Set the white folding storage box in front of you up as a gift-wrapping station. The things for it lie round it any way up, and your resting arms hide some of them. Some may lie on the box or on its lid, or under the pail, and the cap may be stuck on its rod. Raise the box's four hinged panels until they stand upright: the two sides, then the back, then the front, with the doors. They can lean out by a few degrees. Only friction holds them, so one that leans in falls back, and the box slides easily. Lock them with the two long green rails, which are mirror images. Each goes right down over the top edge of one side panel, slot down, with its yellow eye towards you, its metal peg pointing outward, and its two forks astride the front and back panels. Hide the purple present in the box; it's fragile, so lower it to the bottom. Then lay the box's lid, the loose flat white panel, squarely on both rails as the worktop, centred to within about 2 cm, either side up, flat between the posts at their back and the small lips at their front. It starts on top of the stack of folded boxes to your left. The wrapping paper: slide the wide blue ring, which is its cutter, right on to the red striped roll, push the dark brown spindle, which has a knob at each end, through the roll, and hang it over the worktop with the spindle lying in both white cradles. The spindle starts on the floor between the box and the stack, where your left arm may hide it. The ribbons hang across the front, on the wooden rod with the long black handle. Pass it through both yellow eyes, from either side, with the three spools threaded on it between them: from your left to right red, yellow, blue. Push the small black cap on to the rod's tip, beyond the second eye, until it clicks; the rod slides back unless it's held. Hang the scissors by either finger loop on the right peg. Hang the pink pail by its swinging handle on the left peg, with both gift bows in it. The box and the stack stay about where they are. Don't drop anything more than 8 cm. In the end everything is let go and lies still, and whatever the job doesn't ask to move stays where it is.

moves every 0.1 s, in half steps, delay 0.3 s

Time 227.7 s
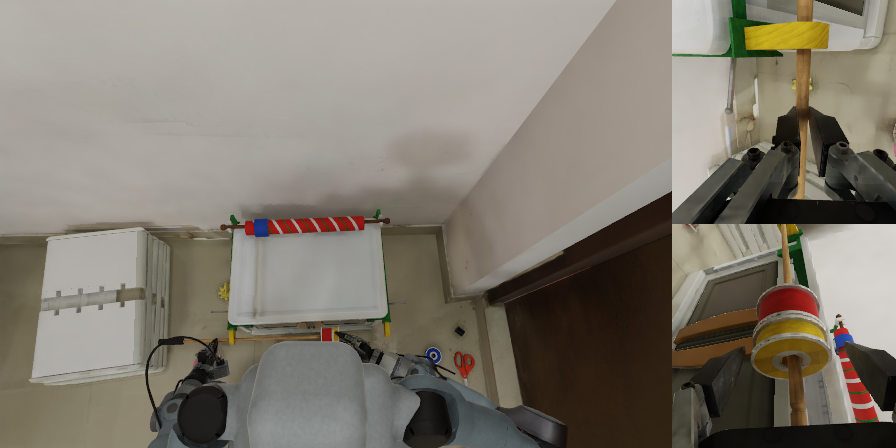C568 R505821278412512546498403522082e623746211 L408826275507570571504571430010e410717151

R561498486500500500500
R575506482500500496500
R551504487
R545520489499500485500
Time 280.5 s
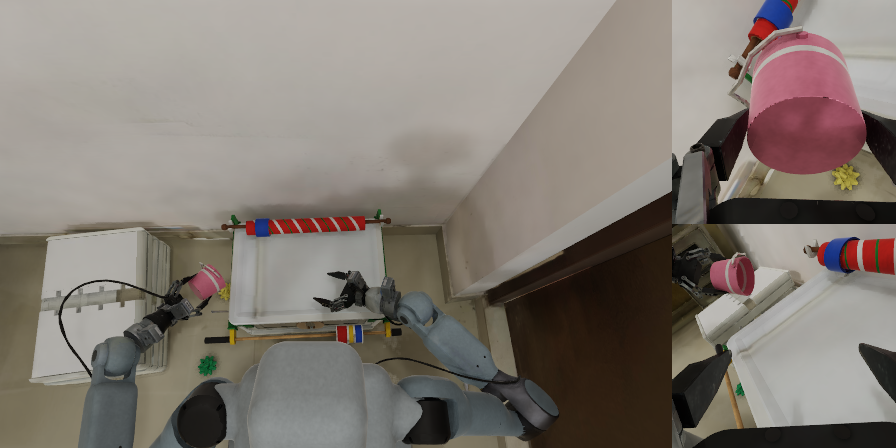C568 R490787314410533528540539583101e620756226 L407787314549548573552551432079e384736172

R464488522480498514500e488512554 L556474530508498476490
R467492525481496512500 L559474531508498476490
R460488524480496516500 L560474535508498476490e506542521
R464488524482498515500 L558474529508500476490e506542521
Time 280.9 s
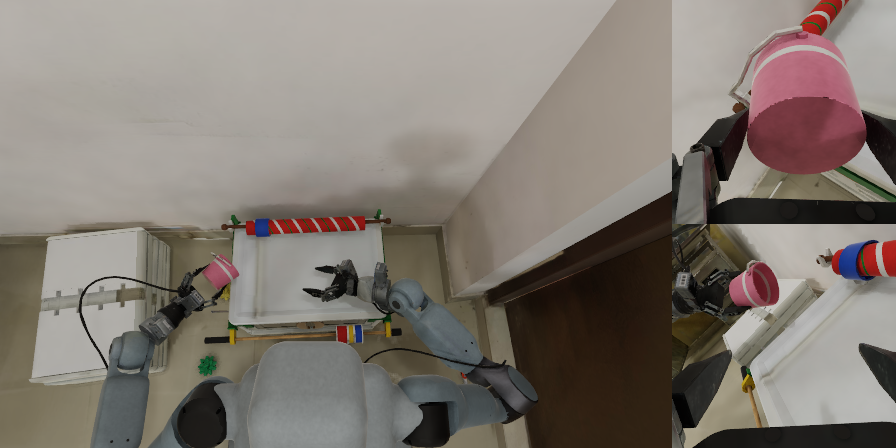C568 R482783319406525522533555577101e613765234 L418782321554534576562545436079e383742175

R464492522480498514500e487504552 L554472531510498475490
R461488526478498515500e489496562 L558472534509498473490
R465496522483496511500 L554474531508498476490
R458492524480496514500 L554474531509498478490
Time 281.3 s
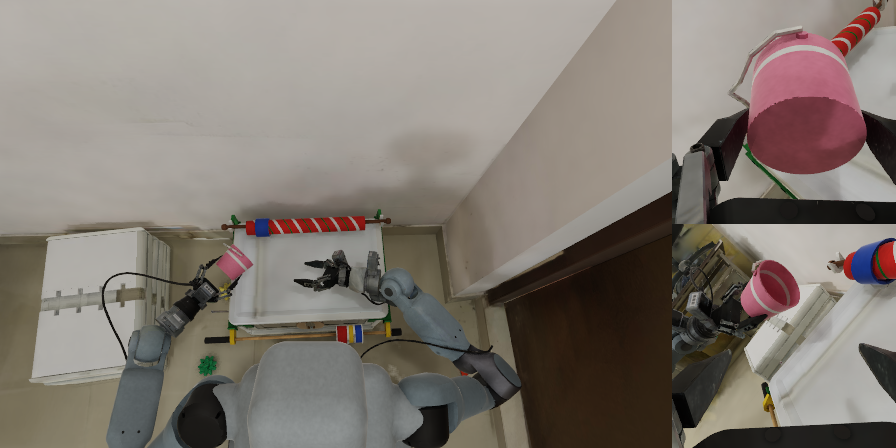C568 R474780323403517517524569569101e607771243 L429777327558521579570537439079e384749179

R451484529473496519500e465514554 L559472531509498473490
R468492523482498513500e489494549 L542480520506500481490
R472500521486498508500 L516492509502500493490
R467494519481496512500 L501496504
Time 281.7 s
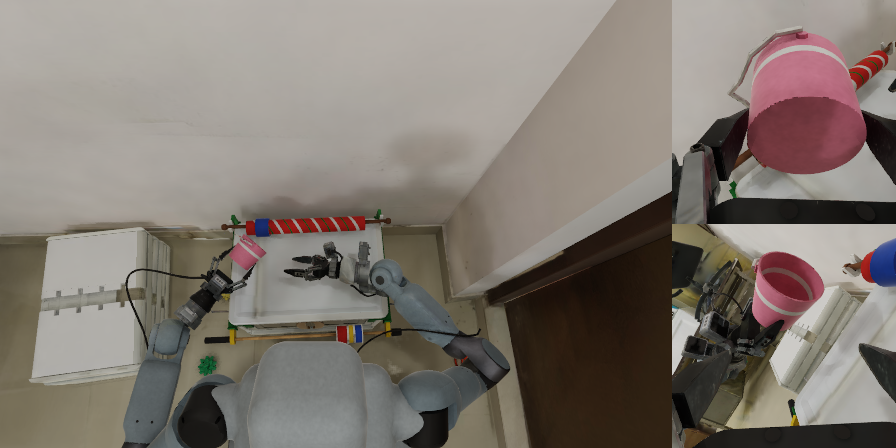C568 R466776328401507512513581557101e603773252 L439772334558506581577527442079e386757184

R465488520482496513500 L500498500
R482498513489500506500e502482538
R485500510491500505500e511472541
R486502508491496505500
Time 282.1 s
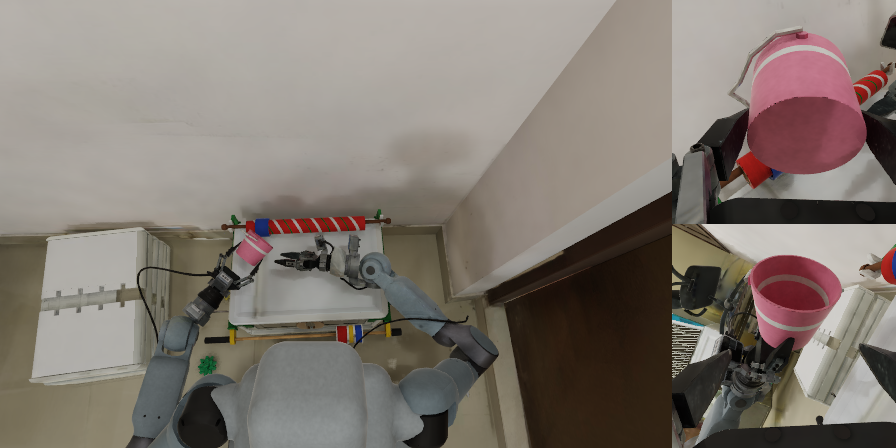C568 R458774332400499510504588546101e598774260 L443770336559502581579524443079e387760186

R484500508491498505500
R486500508493500503500e498486524
R488498507493498503500e503480531
R489502506494498502500
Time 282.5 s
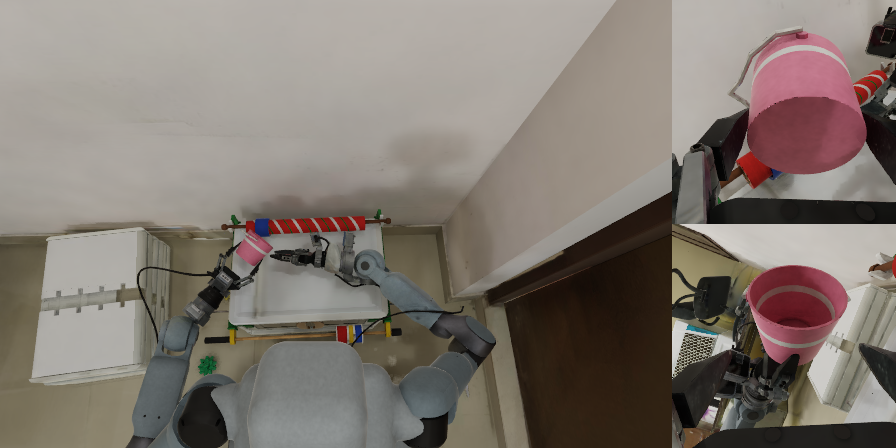C568 R455772334401494509498591540101e597772266 L443770336558502581579524443079e387760186

R490502508495500504500
R489498504495498504500
R495500504e503486518
Re508482516
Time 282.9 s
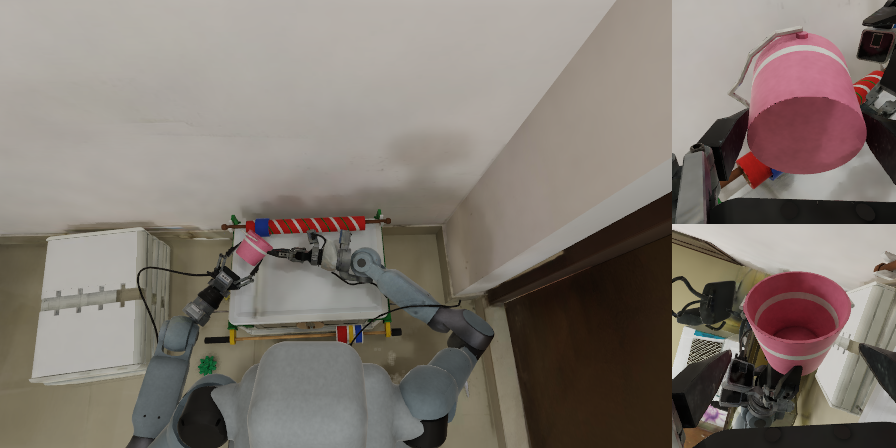C568 R452772336401492509495593536101e596770270 L443770336559502581579524443079e387760186

R503506501
R502506499
R502504499
hold
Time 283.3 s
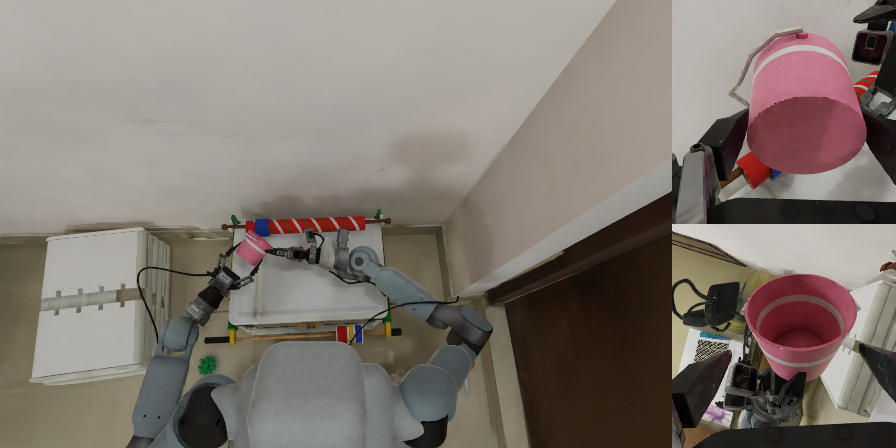C568 R451771336401490508493594535101e595769273 L443770336559501581579524443079e387760186

hold
R503504501
R503504501
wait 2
R484502502
R470500505499502498500
R463498505
R479496501
R484500502e497488520
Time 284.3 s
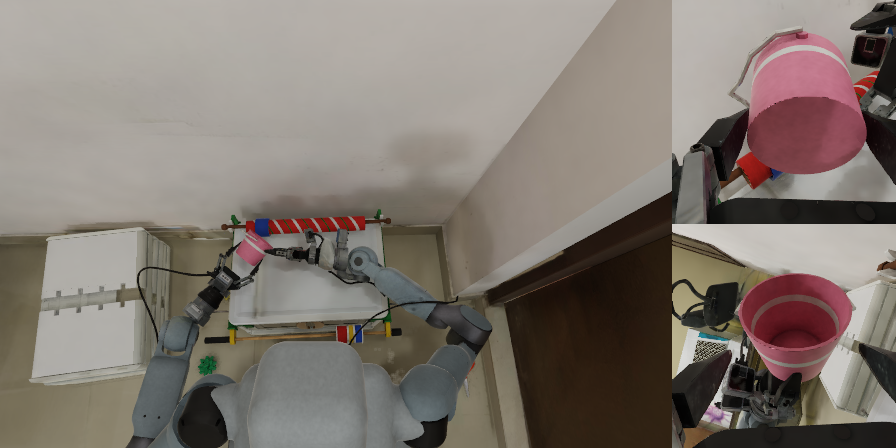C568 R450772337401491509494594534101e595769273 L443770336559501581579524443079e387760186

R485502506e498484522
R484502502
R484500502
R484500502
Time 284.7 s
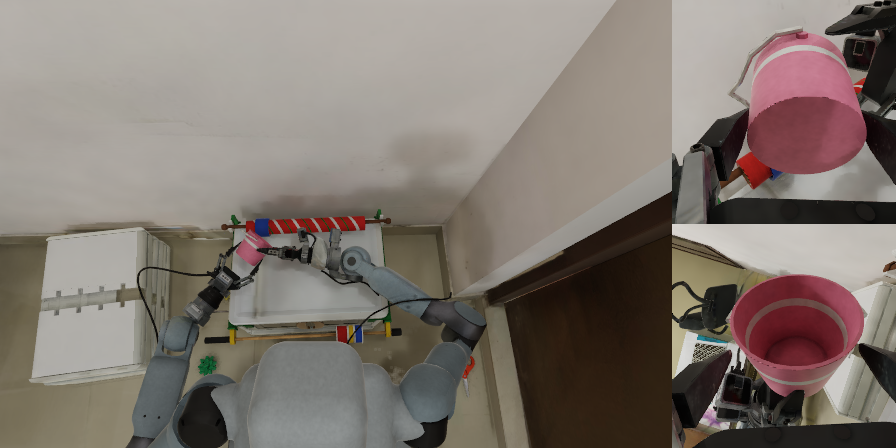C568 R445771337401491509494594534101e592769276 L443770336559501581579524443079e387760186

R484500504
R486500503e497492514
R492500501500502500460e501490513
R496500501500502500460
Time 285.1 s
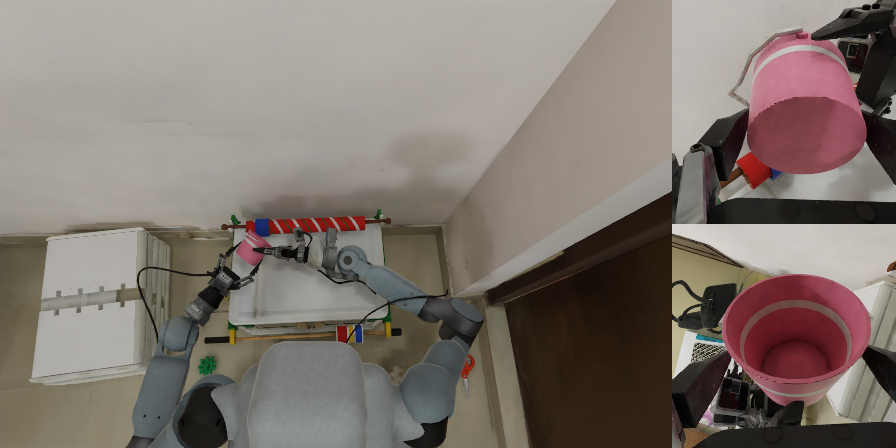C568 R442771337401491509494594534101e590769278 L443770336559501581579524443079e387760186

R500502500499500498460
R499502498499500498460
R500502500500500500460
R500502500500500500460
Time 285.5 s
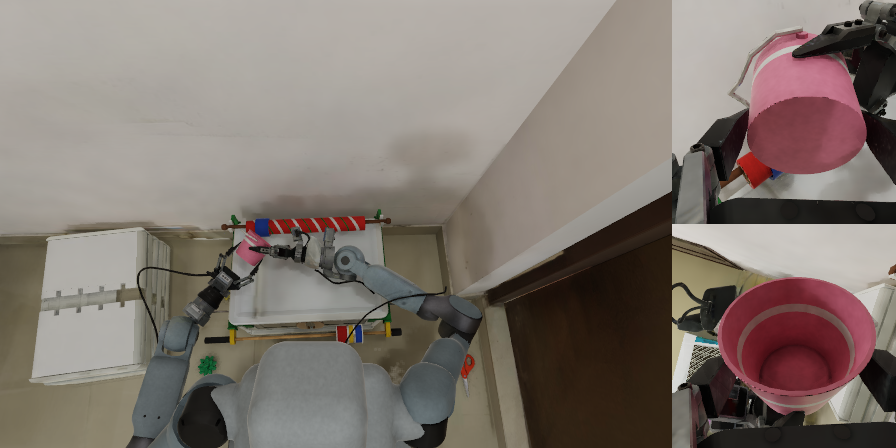C568 R441771338401491510495594534083e590768280 L443770336558501581579524443079e387760186

hold
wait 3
L500500500500500500522
L500500500500500500522
L500500500500500500520
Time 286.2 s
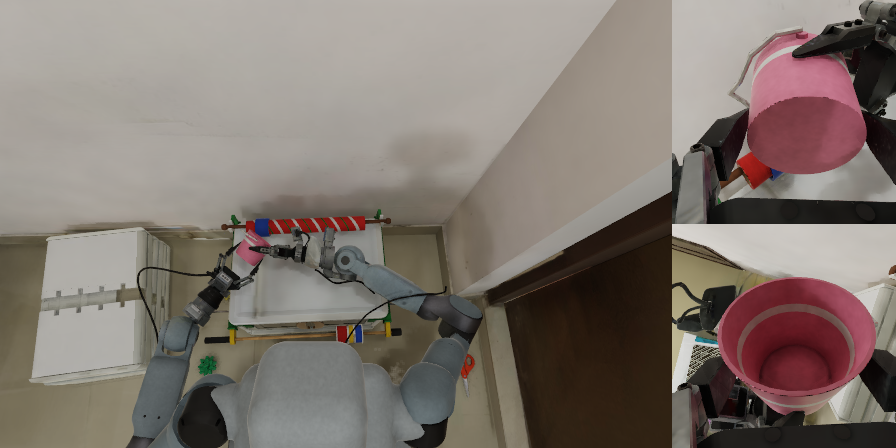C568 R441771338401491510495594534083e590768280 L443770336558501581579524443079e387760186

L500502500500500500507
hold
hold
hold
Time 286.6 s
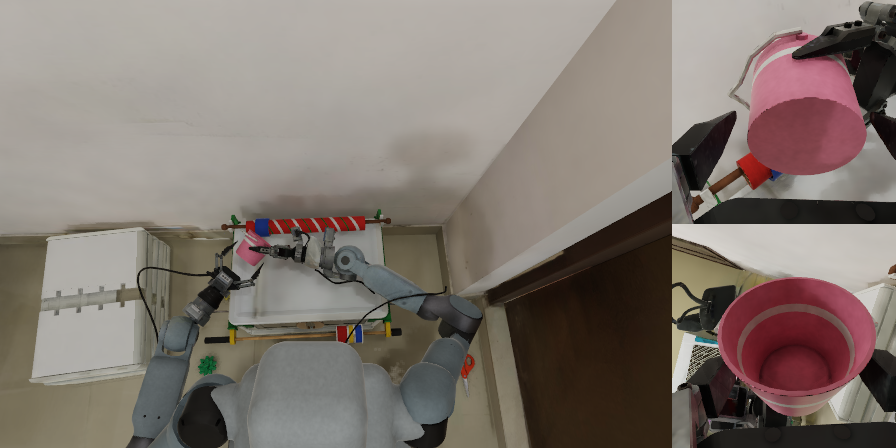C568 R441771338401491510495594534083e590768280 L443770336558501581579524443100e387760186

hold
L483500477
L465500451
L471502464
L466520479496502506483
L454534479493508511483
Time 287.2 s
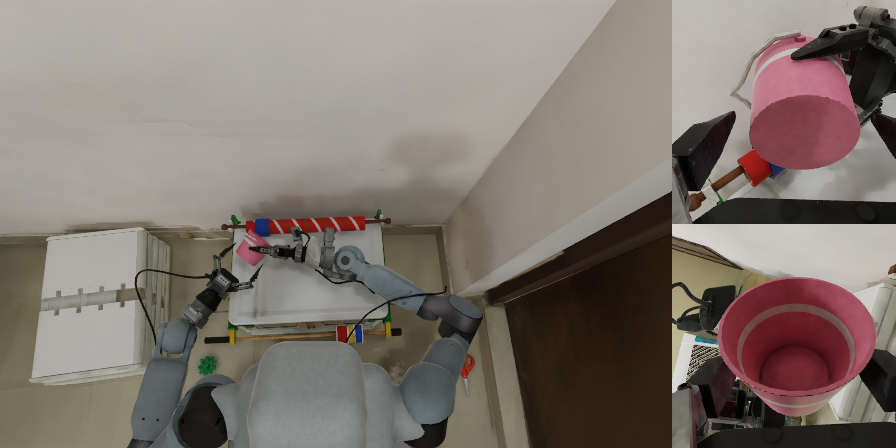C568 R441771338401491510495594534083e590768280 L441770333559501581578524443101e387759184

Re504490509 L444542481490506512488
R497508497509496495490e504484516 L446548493488506513500
R495514493518494491490 L449556502487508516500
R494516496520494490490 L447560507487510518500
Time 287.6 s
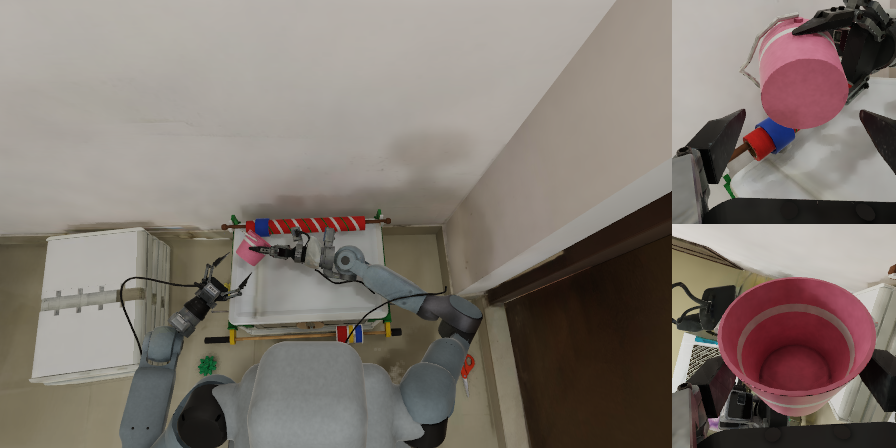C568 R440771338401491510495594534083e590767280 L433774327561506579575526440086e386753180

R496508495512496493490 L465536505491506510500
R494506496512496493490 L463536505491504510500
R493512494518494491490 L459550505489508515500
R493516492522492490490 L447560507487510518500
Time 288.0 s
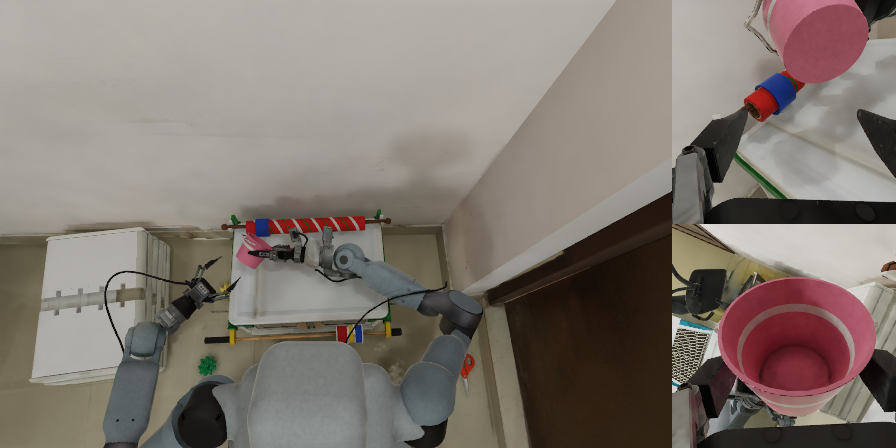C568 R440775337400496506499590544083e590765283 L424784327565519574569528433084e379749185

R496506495513496495490 L465536505493504509500
R494506496513496495490 L465536505491504510500
R493514494518494491490 L460550502488508513500
R492514495520492490490 L447558507487510518500
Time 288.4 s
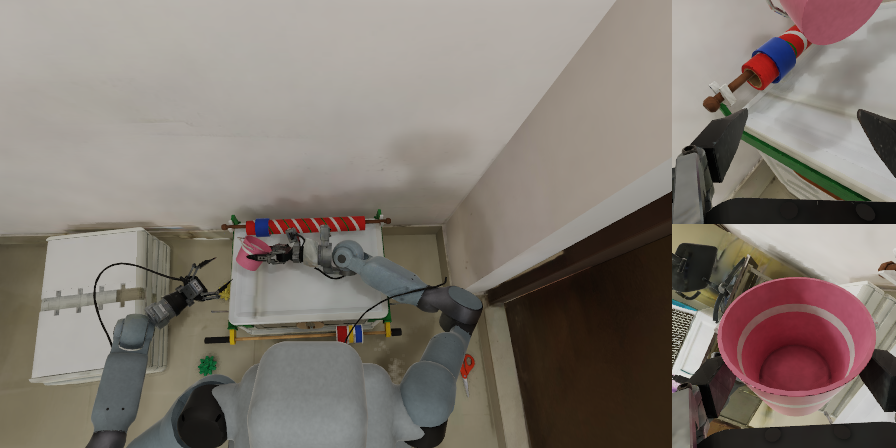C568 R439778336400503502503584554083e589763286 L417792328567530569562529427084e373746191

R495504498513496495490 L467538504491506510500
R494506496513496495490 L470538505491504510500
R493514492518494491490 L466554500487506511500
R491514493522492490490 L456564504486506514500
